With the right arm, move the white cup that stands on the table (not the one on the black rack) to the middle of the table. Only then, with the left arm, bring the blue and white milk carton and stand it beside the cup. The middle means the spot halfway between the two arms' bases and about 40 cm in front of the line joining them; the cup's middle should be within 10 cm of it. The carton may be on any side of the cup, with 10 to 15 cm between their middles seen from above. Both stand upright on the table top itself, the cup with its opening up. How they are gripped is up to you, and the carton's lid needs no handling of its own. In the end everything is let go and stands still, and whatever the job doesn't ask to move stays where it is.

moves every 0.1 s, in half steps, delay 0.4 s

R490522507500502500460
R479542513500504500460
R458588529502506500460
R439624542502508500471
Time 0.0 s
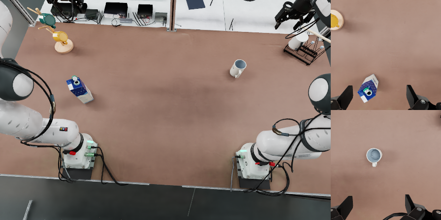C568 R651666423498600495600502493089e639613310 L395652436499600503600501497089e376611321

R425656547502512498487
R421672547502514498493
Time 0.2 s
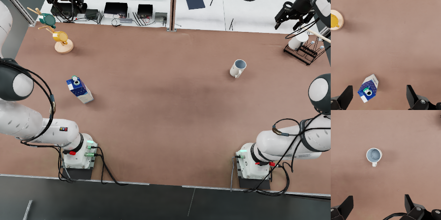C568 R650667424498600495600502493078e639613310 L395652436499600503600501497089e376611321

R427678543504514498500
R436678538504514498500
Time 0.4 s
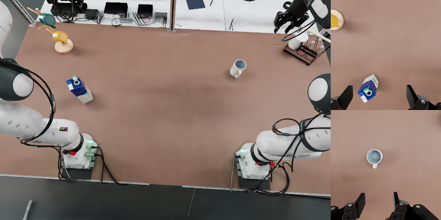C568 R648673426498600496600502493050e639613310 L395652436499600503600501497089e376611321

R446676534504514498500
R452676531504514496500
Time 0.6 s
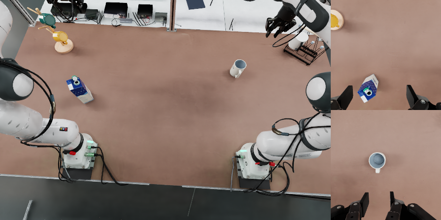C568 R644681429498600496600502491040e638614312 L395652436499600503600501497089e376611321

R460672527504514496500
R465670524504514496500
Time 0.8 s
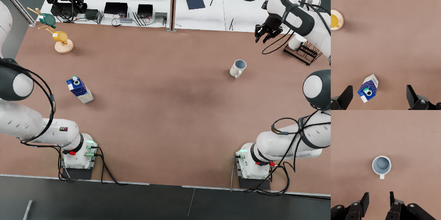C568 R637699433498600497599502488040e637615316 L395652436499600503600501497089e376611321

R477638517504512496500
R485606513504510496500
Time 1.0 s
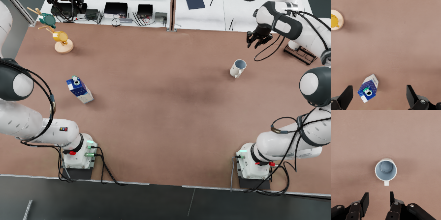C568 R633713436498600498599502485040e637617321 L395652436499600503600501497089e376611321

R493554508504508496500
R496518506504506498500
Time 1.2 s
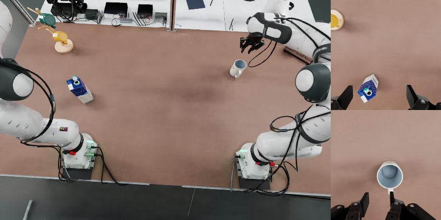C568 R629727438498600498598502482040e636620326 L395652436499600503600501497089e376611321

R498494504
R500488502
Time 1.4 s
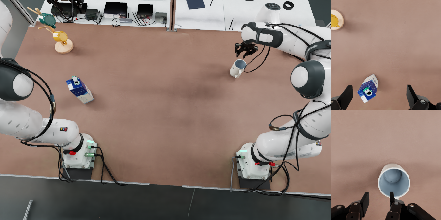C568 R627739439498600498598501480040e636623330 L395652436499600503600501497089e376611321

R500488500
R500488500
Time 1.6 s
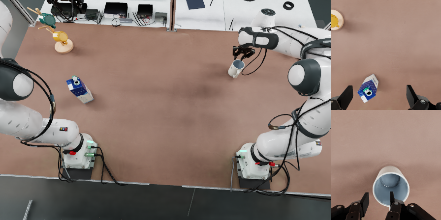C568 R627744440498600499598501479040e636624333 L395652436499600503600501497089e376611321

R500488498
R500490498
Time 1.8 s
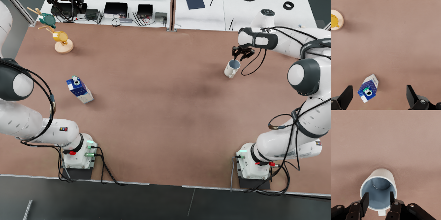C568 R627745440498600499598501479040e636625334 L395652436499600503600501497089e376611321

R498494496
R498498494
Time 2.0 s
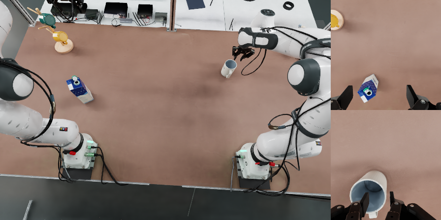C568 R627744440498600499598501478040e636624333 L395652436499600503600501497089e376611321

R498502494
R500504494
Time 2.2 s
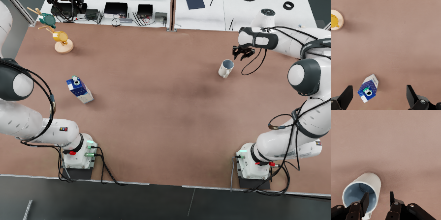C568 R627744441499600500597501477040e636624333 L395652436499600503600501497089e376611321

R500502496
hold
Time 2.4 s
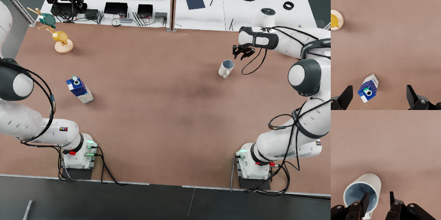C568 R627743441499600500597501477040e636624333 L395652436499600503600501497089e376611321

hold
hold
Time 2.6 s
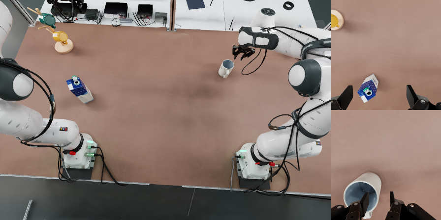C568 R627743440499600500597501477040e636624332 L395652436499600503600501497089e376611321

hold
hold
